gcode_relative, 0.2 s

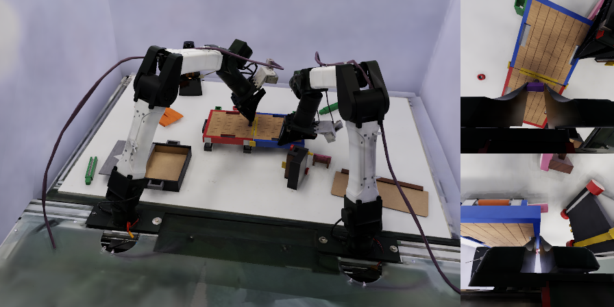R 337 -96 61, 0 19 -98, -100 -4 -1, 6. L 414 13 103, 21 -57 -79, -93 -37 3, 34. Camera -714 -79 863, 77 11 -63, 14 -99 0

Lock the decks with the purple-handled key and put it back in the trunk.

T1 G91 G1 X-0.7 Y0.7 Z-0.1 A0.0 B0.0 C0.0 S0.0
T2 G91 G1 X-0.5 Y0.0 Z0.0 A0.2 B0.1 C-7.8 S18.2
